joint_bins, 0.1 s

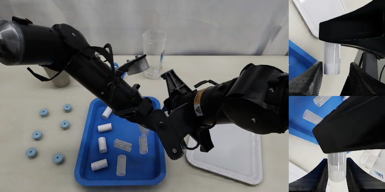R joints 41 83 -47 -16 23 -71, 285 -72 164, 50 33 -80, 65 47 60, 22. L joints -29 107 -72 -56 61 47, 257 -30 170, -21 -69 -69, -64 -43 63, 36. Camera 19 -16 506, 68 0 -73, 1 -100 1

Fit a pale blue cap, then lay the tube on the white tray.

128 128 128 128 128 128 0 129 125 132 128 128 130 92
